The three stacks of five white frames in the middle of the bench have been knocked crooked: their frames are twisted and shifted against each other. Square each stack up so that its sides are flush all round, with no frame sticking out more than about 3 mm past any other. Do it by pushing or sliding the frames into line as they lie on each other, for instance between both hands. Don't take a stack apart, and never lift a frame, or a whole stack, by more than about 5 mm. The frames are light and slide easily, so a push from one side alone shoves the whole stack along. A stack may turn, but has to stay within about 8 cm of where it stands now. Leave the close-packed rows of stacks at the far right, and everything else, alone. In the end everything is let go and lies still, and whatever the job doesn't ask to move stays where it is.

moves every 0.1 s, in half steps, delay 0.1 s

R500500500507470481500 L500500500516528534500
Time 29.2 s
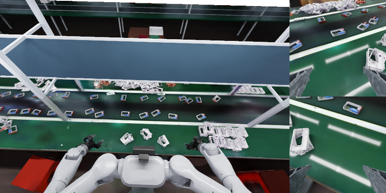C552 R601770334478582552593503536082e610675235 L406767342534558574591501458083e396685232

R500500500517440462500 L500500500532556571500
R499502497517432457500 L500500500536562579500
R499502497517432457500 L504498501536562579500
R498502499517432457500 L502498501536560579500
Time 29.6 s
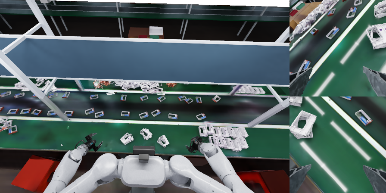C552 R601770335478582553567474569082e610673237 L406768342534558574554552434083e397685232

R499502497517432457500 L502496501538562577500
R499502497517432457500 L502498501536562577500
R499502497517434457500 L501498503538562577500
R498500499519432458500 L503496503540564578500
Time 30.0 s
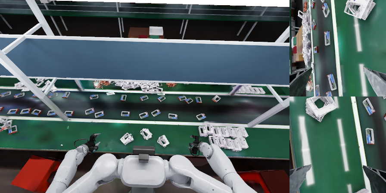C552 R601770334478582552512449585082e610671238 L406768342534559574482581444083e398687230

R496500500519432458500 L502498501539564582500
R498500499509464478500 L500498500523538550500
R496500499501492496500 L504498501507514514500
hold
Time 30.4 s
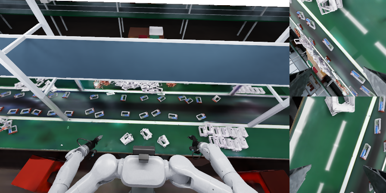C552 R601770335478582553470443576082e610671239 L406767342534558574435571474083e399689228

hold
hold
hold
L503500503502502501500e499502502
L509506510503506503500e492504510
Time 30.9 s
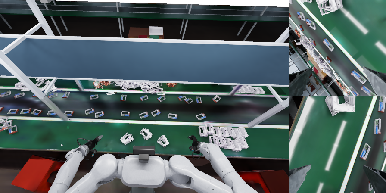C552 R601770335478582553469443576082e610670239 L406767343534558574434571475083e398690229

L518514520503512508500e482508523
L529520529505518510500e473512537
L541522538507526514500e466516549
L551526544509534516500e461518562
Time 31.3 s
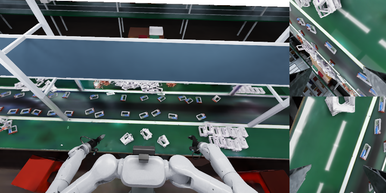C552 R601770334478582553469443576082e610670239 L411770347538558572427567485083e394691234

L562528550512540518500e457520576
L574530553515544521500e458518589
L583530550516550524500e462516601
L593528548520558525500e467512612
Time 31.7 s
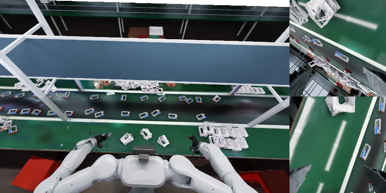C552 R601770334478582553469443576082e610670239 L424776357550558565418555514083e386695250

L599528543523564528500e476508622
L603530532523568528500e486500628
L605530522525572529500e497494632
L600534509524576531500e508488632
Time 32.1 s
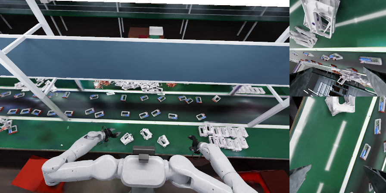C552 R601770334478582553469443576082e610670239 L444782365564560548427531561083e382696275

L591536497524580531500e521480631
L571530496527582534500e534468627
L556532490525582536500e545464619
L538534485523582535500e555462612
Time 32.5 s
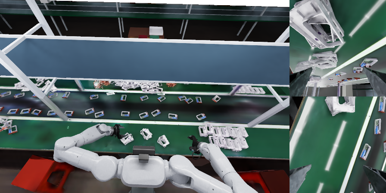C552 R601770334478582553469443576082e610670239 L461789364569570520470502595083e387691300

L519532484520580536500e562458600
L501530487518578537500e568456589
L484524496516574536500e571456577
L471520503513566537500e571458565
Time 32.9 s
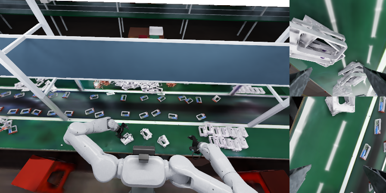C552 R601770334478582553469443576082e610670239 L464795361552585494530488595083e399683320

L464512509512560535500e569462553
L460504514509554532500e563466542
L460500519506544528500e556472533
L466498521506534524500e546478525
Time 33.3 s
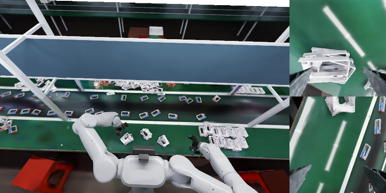C552 R601770334478582553469443576082e610670239 L456798363525595485568494573083e412676330

L474496516503526519500e535482516
L484496509503516510500e520490508
L494498504501506503500e507494503
hold
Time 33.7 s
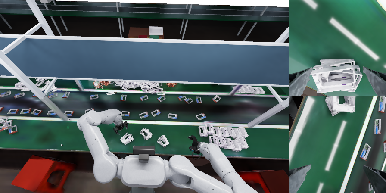C552 R601770334478582553469443576082e610671239 L452797365513598484579500561083e418673333

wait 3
R497502501e501502503
R489506506499498502500e506508507
R477512515500494504500e514518514
R463518522500492506500e521526523
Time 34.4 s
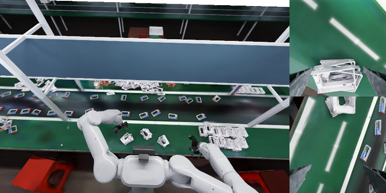C552 R599771335476582552469443576082e611672240 L451797366512598484580500561083e419672334

R452524528499488508500e525534534
R439528534498484510500e530542544
R426530540498482510500e531548553
R414530543500478511500e531552562
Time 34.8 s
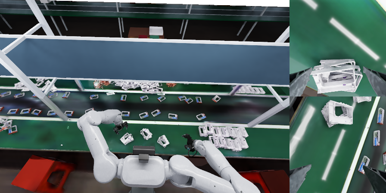C552 R589776340467581548465442574082e616678247 L451797366512598484580500561083e419672334

R401530543500476511500e530556572
R391530543498472510500e525558583
R380528543496468509500e518560595
R372524540500466506500e510558605
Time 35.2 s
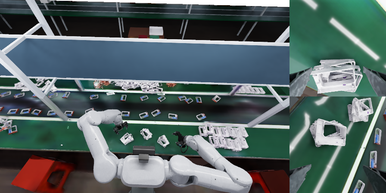C552 R569783347454580539457441568082e621689261 L451797366513598484580500561083e419672334

R364520534500464504500e501552612
R359520524499460504500e489550620
R357514523500458500500e476542626
R358508517503456497500e464532630
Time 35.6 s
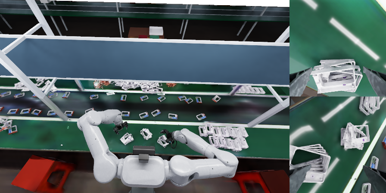C552 R543788352444579524442441556082e620699284 L451797366513598484580500561083e419672334

R357506508507454494500e451524629
R364506500506454490500e437516628
R369504494507454488500e426506623
R377504486510454487500e415496617
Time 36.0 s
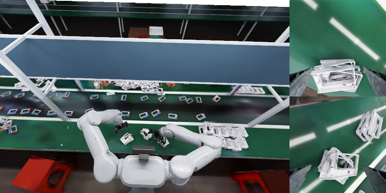C552 R516790353443582509424444534082e610704308 L451797366513598484580500561083e419672334

R387506481513454484500e406488607
R399506479514454480500e397480597
R407506478517454479500e391474586
R416506480519456479500e387468574
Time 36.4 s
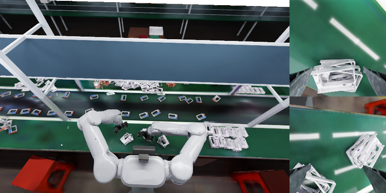C552 R495792348453588499412453503082e592702329 L451797366513598484580500561083e419672334

R426506480519460479500e387466558
R436508481521462478500e387464546
R446508483523464479500e388464533
R454506486523466479500e394464523
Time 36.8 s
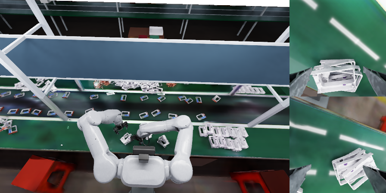C552 R481795344467594500409468473082e570696340 L451797366513598484580500561083e419672334

R461506491523468479500e400466514
R464506492522472483500e407470506
R471504493519476484500e418472500
R475504497519478486500e429476495
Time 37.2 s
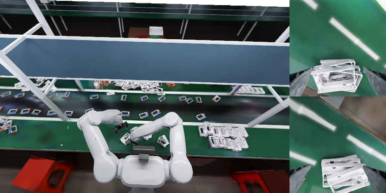C552 R474796341480598508414486451082e551690343 L451797366513598484580500561083e419672334

R479502498515482489500e440480494
R487502501513486490500e454484492
R490500503511490494500e466488493
R492498503508494497500e480492496
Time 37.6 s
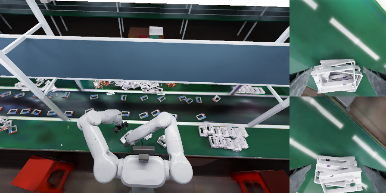C552 R471797340486598516420498440082e540686342 L451797366513598484580500561083e419672334

R497498503e490496498
R499498504
R500498504
R499498504
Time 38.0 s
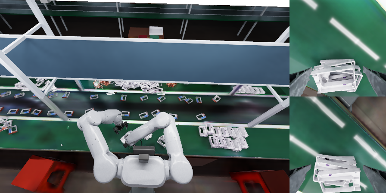C552 R471797340486598517421500439082e538686341 L451797366513598484580500561083e419672334

R499498504
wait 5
R499512502500502500471 L500512500500500500471
R499524502500502500471 L500524500500500500471
R499532497498500499483 L501530498499500502484
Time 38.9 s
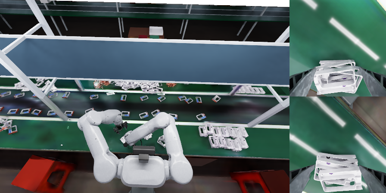C552 R470798341487597519420501439063e537686341 L451799366513598484579500561063e419673334

R497532497 L503530499
R499532497 L504528500
R499532497e504536501 L503528499
R499532497e504540501 L503528499e519514512
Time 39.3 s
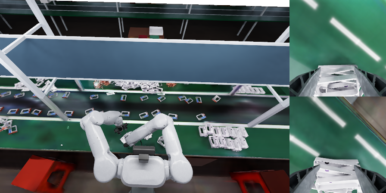C552 R470804342487597519421501439054e536691341 L452805365512598484579500561054e421677336

R498532495 L503528499502502501500e523512513
R499532497497502501492 L501528498500502500492
R496532499497502501492 L501530496500502500492
R496532499 L502530494
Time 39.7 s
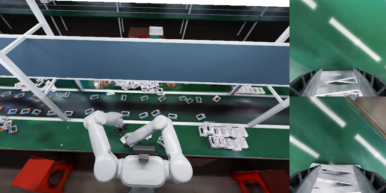C552 R470810343486597518420500440048e536697341 L452810365512598484580500560049e424681338

R496532500 L505528493
R496530499e503536497 L506526496
R491518505500500500500e505532498 L511514489e518506509
R487508510501500503500 L516504481496500499500e517496507
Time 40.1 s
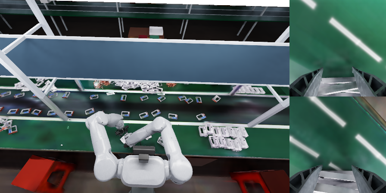C552 R469815344487597518420500440046e535701341 L453816364512598484580500560047e425684340

R484502518 L516498476
R485502516501500503500 L514498482498500499500
R491500507 L509498488
R495500502e504510500 L507498494
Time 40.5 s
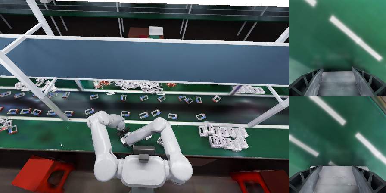C552 R467816347486597519420500440046e535703340 L455816361512598483580500560047e427684340

R506498496500490500500e514504503 L496498499498492499491
R517498490498482499500 L487498506500482500492
R525498486497478497500 L475498514504478501500
R523500490497482497500 L478496513503482503500
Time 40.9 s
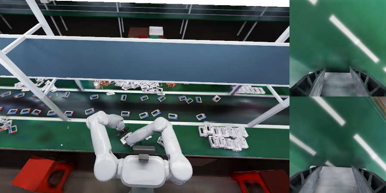C552 R468816345484597517426500433046e537703341 L454816361514598484574500567039e425684340

R522498498498476499500 L479496505502476501491
R527498502500466500500 L477496499500466500491
R532498506501464498500 L472496495500462500487
R531498508499464497500 L472494493500462500491
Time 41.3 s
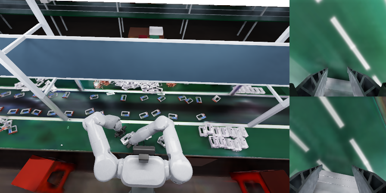C552 R472816345481597513442500419046e540699342 L450816362516598488559500581029e420683337

R529496514500464500495 L474494490500462500488
R529498518500464500495 L477496487500462500492
R528498522499464497500 L481496482500462500490
R522498526501464498500 L482496480500462500493
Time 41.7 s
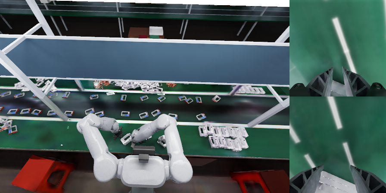C552 R477815347478597507467499405042e542694342 L445815359518598493534500594013e413682333

R518498531503464499500 L485496477501462498495
R515500527501464498500 L488498476501462498500
R510500530501464498500 L493498474500462500500
R507502531502464501500 L498498473500462500500
